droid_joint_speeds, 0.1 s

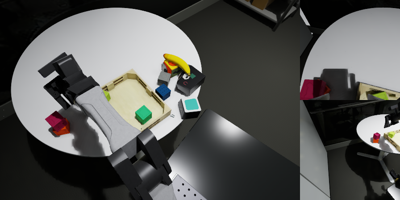R joints -10 138 125 -27 -10 -9, 620 -92 166, 77 3 -63, 4 -100 1, 74. Camera 160 12 767, 33 -39 -86, -75 -66 1

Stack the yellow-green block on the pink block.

[-0.44, 0.31, 0.17, -0.05, -0.59, -0.58, 0.00]
